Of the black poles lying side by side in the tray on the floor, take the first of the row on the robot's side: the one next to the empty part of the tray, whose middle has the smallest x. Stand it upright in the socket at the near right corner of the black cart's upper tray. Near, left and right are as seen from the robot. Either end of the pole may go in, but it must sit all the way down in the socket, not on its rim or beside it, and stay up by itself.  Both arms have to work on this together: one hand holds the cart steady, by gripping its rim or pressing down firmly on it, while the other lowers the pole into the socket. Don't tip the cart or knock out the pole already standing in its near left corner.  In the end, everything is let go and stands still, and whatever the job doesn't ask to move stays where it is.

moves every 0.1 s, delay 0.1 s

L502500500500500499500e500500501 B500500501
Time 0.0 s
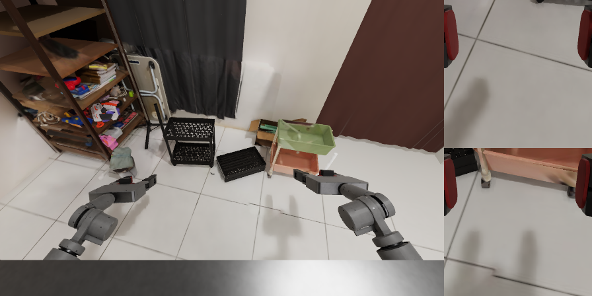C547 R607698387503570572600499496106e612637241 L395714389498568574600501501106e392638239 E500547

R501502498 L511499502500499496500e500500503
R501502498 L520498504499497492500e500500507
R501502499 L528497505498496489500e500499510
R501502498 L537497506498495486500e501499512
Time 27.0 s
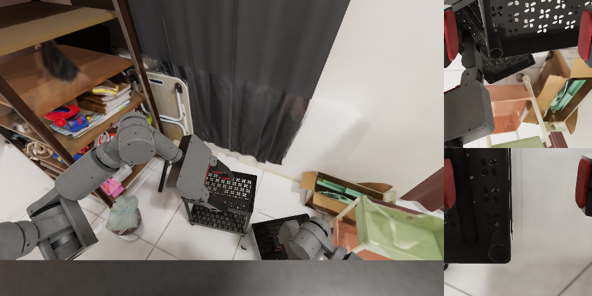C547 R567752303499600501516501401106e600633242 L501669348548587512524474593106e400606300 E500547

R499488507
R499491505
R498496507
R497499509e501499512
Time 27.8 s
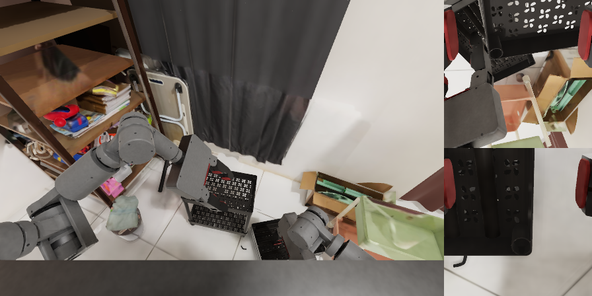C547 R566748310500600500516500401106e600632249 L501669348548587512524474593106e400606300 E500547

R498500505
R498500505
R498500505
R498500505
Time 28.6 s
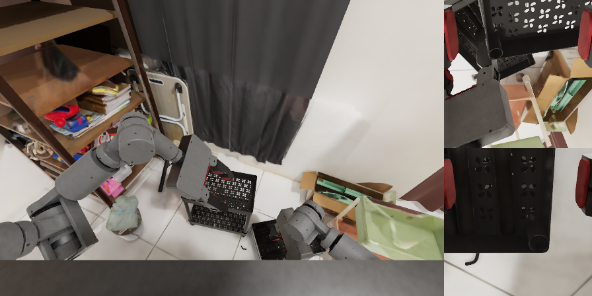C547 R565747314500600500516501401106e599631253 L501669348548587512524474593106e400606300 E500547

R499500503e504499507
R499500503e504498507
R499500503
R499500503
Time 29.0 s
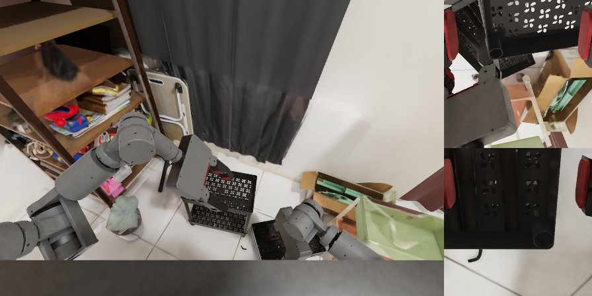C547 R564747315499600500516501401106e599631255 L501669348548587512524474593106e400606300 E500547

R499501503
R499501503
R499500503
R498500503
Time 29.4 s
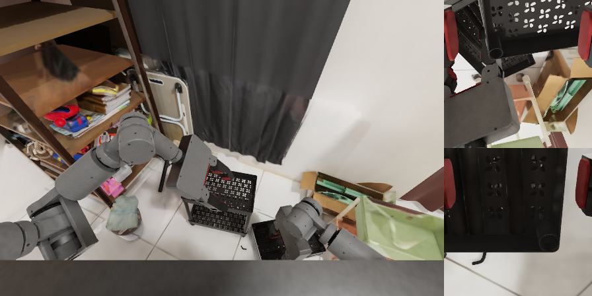C547 R564747316499600500516501401106e599630256 L501669348548587512524474593106e400606300 E500547

R499500503
hold
hold
hold
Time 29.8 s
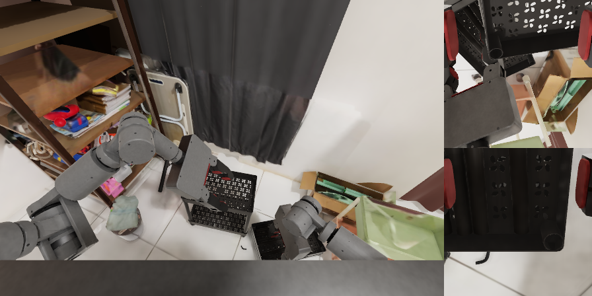C547 R564747317499600500516501401106e599630257 L501669348548587512524474593106e400606300 E500547

hold
R498503498500499500460
R497504497500497500460
R498503498500498500474
R500502499500500500466
hold
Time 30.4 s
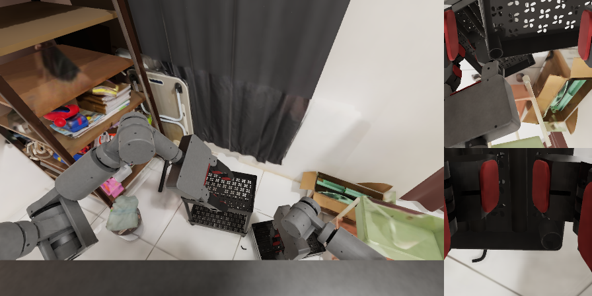C547 R563748317499600501518501402025e598630257 L501669348548587512524474593106e400606300 E500547

R500501500500500500507
R500506500
R500511500
R500512500
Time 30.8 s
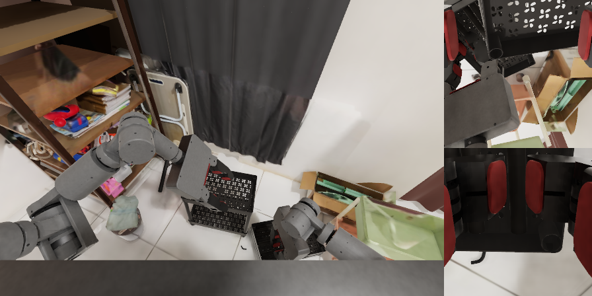C547 R563750317499600500518501402031e598630257 L501669348548587512524474593106e400606300 E500547

R500510500
R500508501e503499505
R500508501e503499505
R500508500500500500507
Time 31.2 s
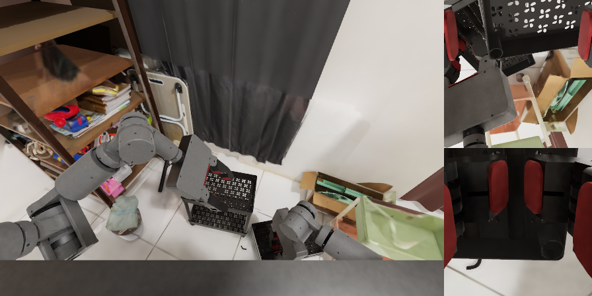C547 R562754316499600500518500402031e598630257 L501669348548587512524474593106e400606300 E500547

R500507500
R500506500
R500506500500500500506
R500506500
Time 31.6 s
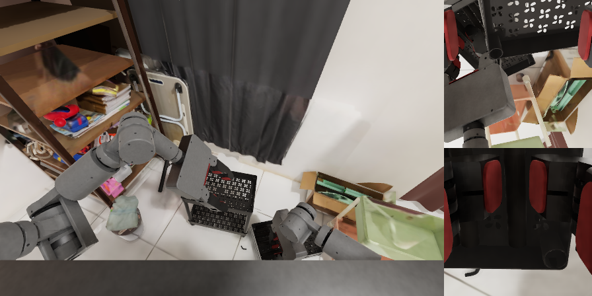C547 R563756317499600500518500402035e598630258 L501669348548587512524474593106e400606300 E500547

R500504500
R500503500
R500504500
R500504500
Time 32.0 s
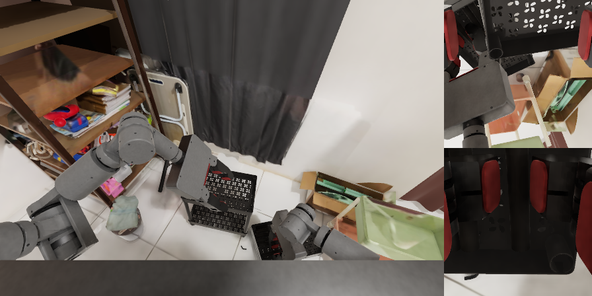C547 R563758317499600500518501402036e598630258 L501669348548587512524474593106e400606300 E500547

R500503500
R500503501
R499502502e502498506
R499502502e503498506
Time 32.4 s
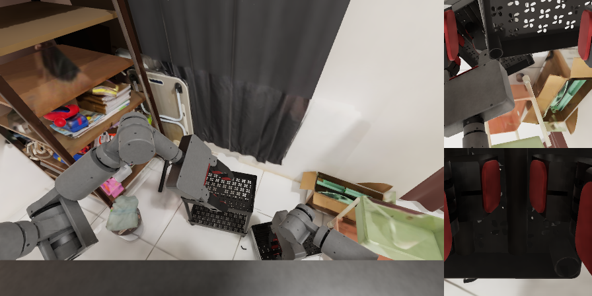C547 R563759317499600500518500402035e597630259 L501669348548587512524474593106e400606300 E500547

R499503502
R500503503
R500502503
hold
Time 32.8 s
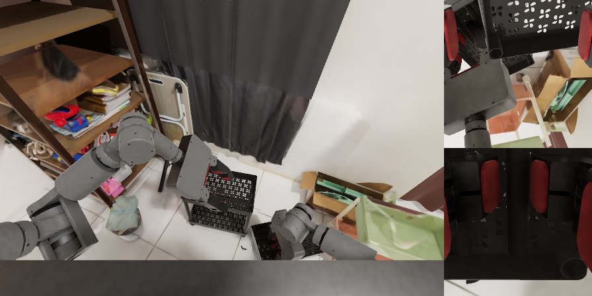C547 R563760318499600500518501402034e598629261 L501669348548587512524474593106e400606300 E500547

R499501502
R499502502
R499501502
hold
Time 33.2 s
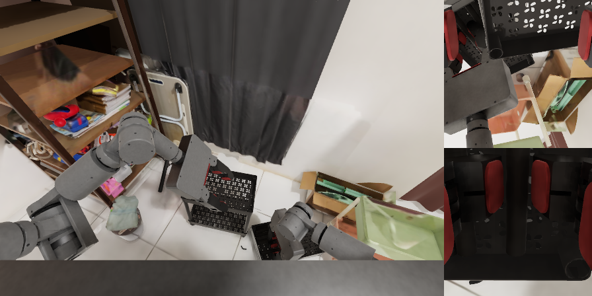C547 R562760319499600500518500402034e597629262 L501669348548587512524474593106e400606300 E500547

R500501501
R500501500500500500466
R499500500500500500468
R500500500500500500493
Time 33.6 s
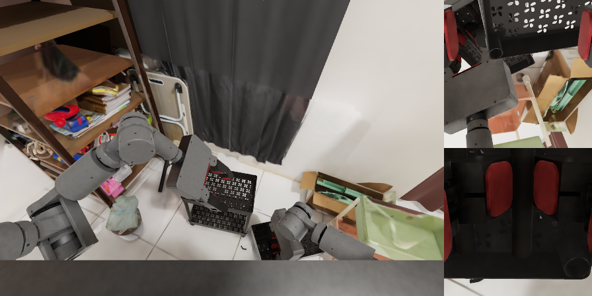C547 R562760319499600500518501402003e597628262 L501669348548587512524474593106e400606300 E500547

hold
hold
hold
hold
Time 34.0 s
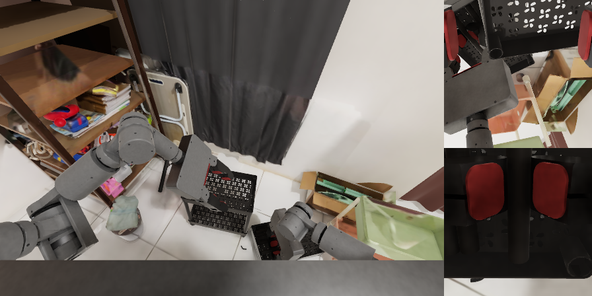C547 R562759319499600501518501402003e597629261 L501669348548587512524474593106e400606299 E500547

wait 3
R500498500500500500507 L501505497
R500496500 L502511494
R500495500 L502513494
R501497499 L501510496
R500493500 L502509496500499500500
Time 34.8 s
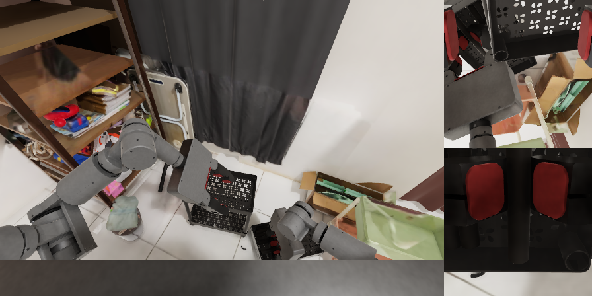C547 R562758319499600501518501402003e598629261 L502673346548587512524474593106e400608297 E500547

R500489500 L502511495
R501489500 L502511495
R501491500 L501509496
R501493500 L501507497500499499500
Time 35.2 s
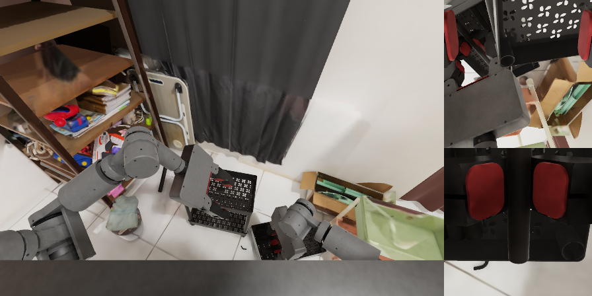C547 R562753319499600501518501402003e599629261 L503676345548587513523474594106e400610296 E500547

R500493500 L501506498
R500493500 L501505498
R500494500 L501504498
R501494499 L500504499
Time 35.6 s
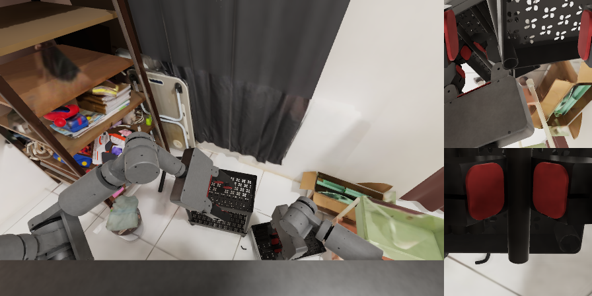C547 R562750319499600501518501402003e600629261 L503679344548587513522474594106e399612294 E500547

R501495499 L500503499e505504496
R501495500 L501503499e506504496
R500496500 L501503498
R500497500 L500503499
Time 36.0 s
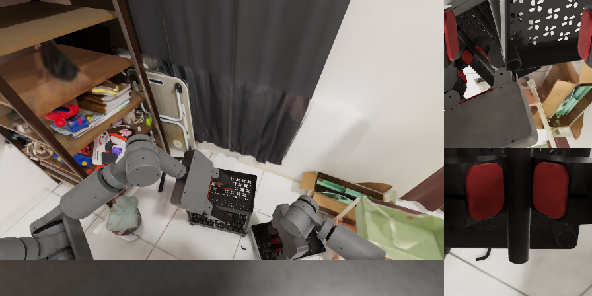C547 R562748319499600500518501402003e600629260 L504680343548587513522473594106e400614292 E500547

R500497500 L500503499
R500497500 L500503499
R500497501 L500502500
R500497500 L500502500
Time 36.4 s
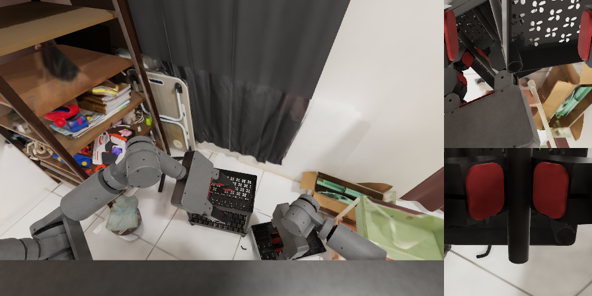C547 R562746319499600500518501402003e600629260 L504681342548587513522474594106e400614292 E500547

R501497500 L500502499
R501498500 L501502499
R500498500 L500503499
R500497500 L500502499
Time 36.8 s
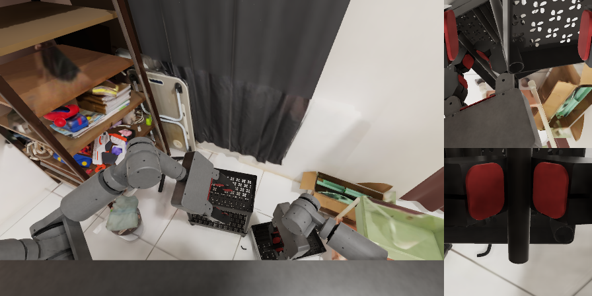C547 R562745319499600500518501402003e601629260 L504681342548587513522473594106e400615292 E500547

R500497500 L501502499
R500497500 L501502500
R500498499 L500502500
R500499500 L500502500
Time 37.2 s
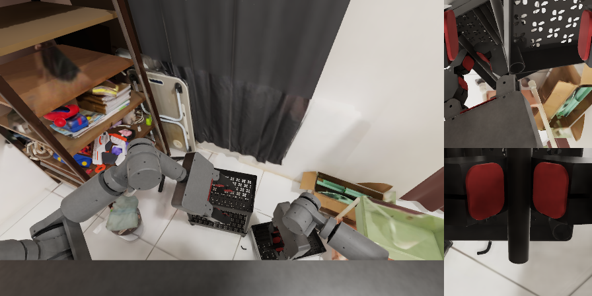C547 R562744318499600500519501402003e601629260 L504682342549586513522473594106e400615291 E500547

Le505503497
Le505502498
hold
hold
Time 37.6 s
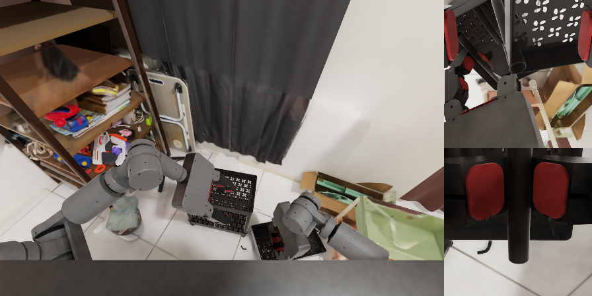C547 R562744318499600500518501402003e601629260 L504682342549586513522473594106e401616290 E500547

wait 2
R499501500500499501500e501501498
R494501498502497502500e503504490
R488501496505494504500e506507479
R483501492507491506500e508509468
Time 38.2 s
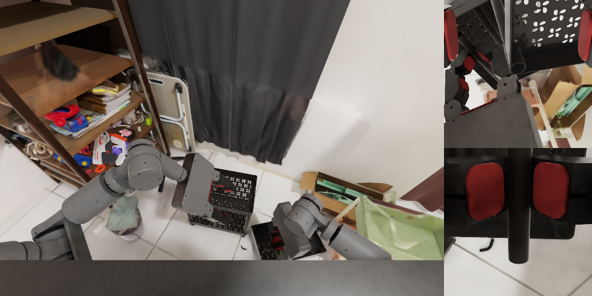C547 R559743318496600504522505403003e602630255 L504682342549586513522473594106e401616290 E500547

R479498491508489507500e510509460
R480492491511488507500e511507453
R482484491513488508500e514504445
R484474492515488507500e514499440
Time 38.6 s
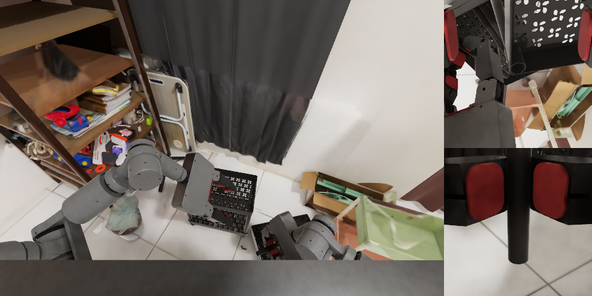C547 R551740316485598516535521409003e606632240 L504682342549586513522473594106e401616290 E500547

R492466493516489505500e514494439
R498456497517490504500e515488439
R505450498517491502500e514483441
R512443503518492501500e514479445
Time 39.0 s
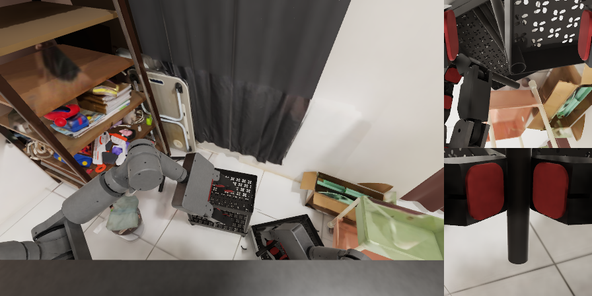C547 R549723315474589537546545423003e612629215 L504682342549586513522473594106e401616290 E500547

R517441504517493499500e514476449
R520442505515494497500e512476458
R521446505514495497500e510476464
R518454505511496497500e509478471
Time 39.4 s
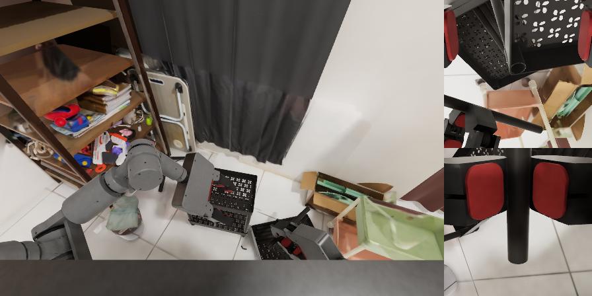C547 R555698317471578555554561442003e617619195 L505682342549586513522473594106e401615290 E500547

R515463503507497497500e504490482 L500498499e502502503
R510476502504498498500e496509491 Le503509506
R504489501e494524497 L500503499e502516510
R501497500e497534502 L500505500e504522510
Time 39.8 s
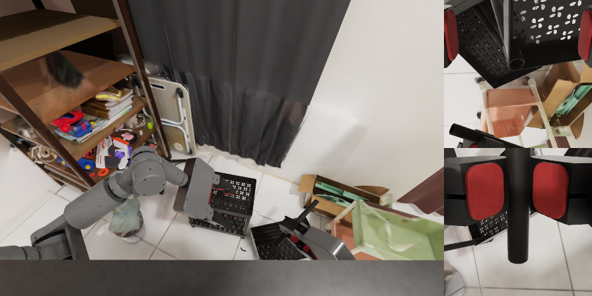C547 R563693320472573562558564450003e622613188 L506688343549586514521473594106e402618288 E500547

Re499536503 L499508500e505525509
Re499536504 L500507500e505524510
Re499537504 L500504500e505523511
Re499537504 Le505523512
